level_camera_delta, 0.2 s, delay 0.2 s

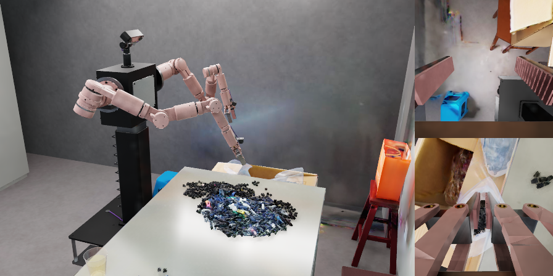R 175 760 1748, 46 89 -2, -3 0 -100, 7. L 156 715 2264, 28 95 -11, -32 -2 -95, 81. Camera 821, 0 34 94, 100 0 0

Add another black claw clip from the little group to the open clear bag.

R502525502500501500493
